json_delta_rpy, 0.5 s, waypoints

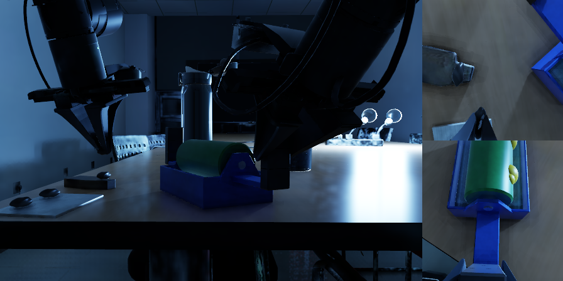R 310 -53 70, 58 35 -73, 50 -87 -1, 28. L 436 165 68, 32 -15 -93, -27 -96 6, 6. Camera -48 -3 92, 100 4 -4, 4 -100 0

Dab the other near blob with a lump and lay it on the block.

{"right": {"position": {"x": 1.0, "y": 40.5, "z": 1.6}, "rotation": {"roll": -0.6, "pitch": -1.6, "yaw": -27.4}, "grip": 0.00}, "left": {"position": {"x": 28.7, "y": 22.2, "z": -2.5}, "rotation": {"roll": -0.7, "pitch": 3.8, "yaw": -4.1}, "grip": 0.00}}
